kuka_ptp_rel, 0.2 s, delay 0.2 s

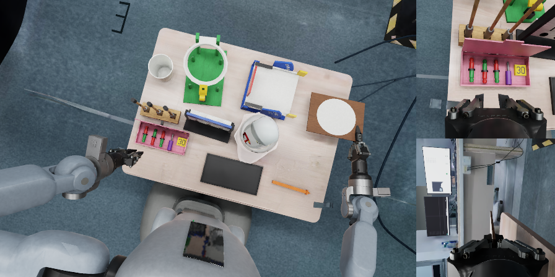R joints -74 49 25 68 124 -19 -24, 494 -464 92, 96 17 -23, -23 -4 -97, 4. L joints 68 8 22 -132 -106 6 -22, 209 271 127, 26 -25 -93, 0 -97 26, 26. Camera 273 36 1138, 4 1 -100, 26 -97 0

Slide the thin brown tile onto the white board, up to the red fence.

R: PTP_REL {A1 1.70, A2 0.19, A3 -0.49, A4 0.66, A5 0.10, A6 0.99, A7 2.86}
R: GRIP(0.0)
